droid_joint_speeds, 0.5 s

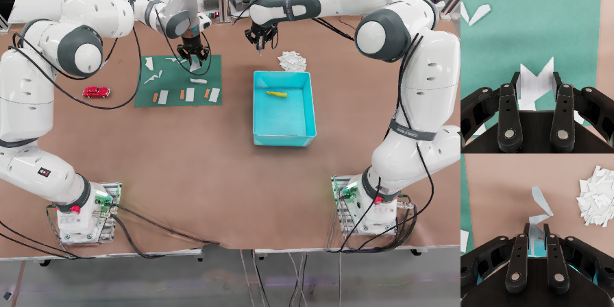R joints 17 37 19 -84 -16 120 33, 614 -163 162, 2 -4 -100, 15 -99 4, 20. L joints -23 45 -13 -83 11 128 -31, 605 122 85, 1 -1 -100, -14 -99 1, 42. Camera -305 -22 1028, 43 0 -90, -3 -100 -2

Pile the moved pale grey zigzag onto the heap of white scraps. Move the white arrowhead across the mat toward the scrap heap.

[-0.40, -0.03, -0.01, -0.18, 0.01, 0.16, -0.81, 0.99, -0.34, 0.49, 0.04, 0.80, 0.01, -0.21, -0.36, 0.99]
